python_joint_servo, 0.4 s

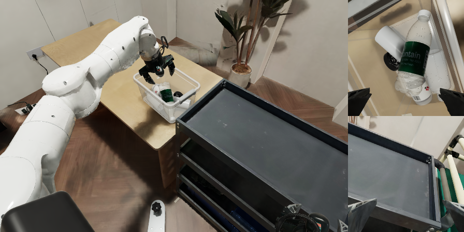R joints -96 -92 94 -139 -53 58 51, 452 -213 261, 89 1 -45, 17 -93 32, 75. L joints 8 -43 -17 -35 20 -36 -71, 588 483 212, 31 2 -95, -87 41 -27, 75. Camera 113 -67 816, 45 46 -77, 70 -71 -1
right.servo_j([-1.669, -1.608, 1.641, -2.425, -0.918, 1.010, 0.887])
right.gripper.move(0.075)
left.servo_j([0.136, -0.749, -0.297, -0.610, 0.356, -0.627, -1.232])
left.gripper.move(0.075)

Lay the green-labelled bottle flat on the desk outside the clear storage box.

left.servo_j([0.230, -0.945, -0.087, -0.440, 0.773, -0.509, -0.850])
